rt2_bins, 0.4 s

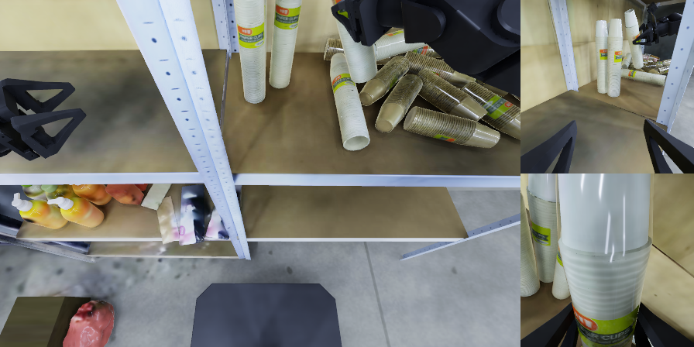R 659 -123 212, 84 42 -35, 53 -75 39, 46. L 497 326 144, 57 -82 1, -82 -57 0, 67. Base. Camera 217 23 406, 49 0 -87, 0 -100 0

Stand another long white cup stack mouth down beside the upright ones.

0 97 169 114 200 106 88 156 128 128 128 128 128 128 81 128 128 128
